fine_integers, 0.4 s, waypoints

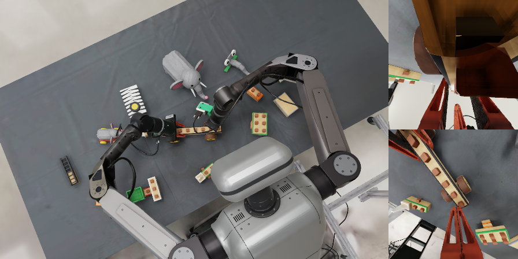R 339 -63 116, -8 17 -98, 46 -87 -19, 0. L 394 57 55, -28 -55 -79, 90 -44 -1, 31. Camera 151 139 1281, 18 -10 -98, -49 -87 0
33945,-6333,11589,-28690,-7160,572,0,39371,5743,5498,22820,14230,-7876,3119

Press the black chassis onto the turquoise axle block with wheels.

33631,-8415,12548,-28753,-6940,614,0,39211,4144,6220,22979,14085,-7865,1834
